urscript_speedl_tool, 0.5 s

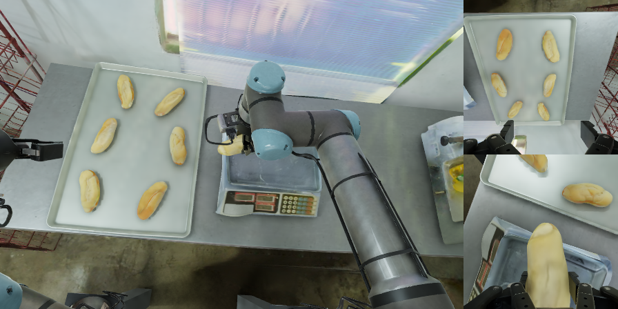R 129 747 359, 0 100 -1, -29 1 96, 55. L -322 540 232, 3 87 49, -100 -1 8, 88. Camera 972, 12 91 39, 99 -13 0

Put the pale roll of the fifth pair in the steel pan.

speedl(in_tool([-0.038, -0.044, -0.001, 0.00, 0.00, 0.31]), a=5) # right
rq_move(96) # right
speedl(in_tool([0.000, 0.000, 0.000, 0.00, 0.00, 0.00]), a=5) # left
rq_move(0) # left
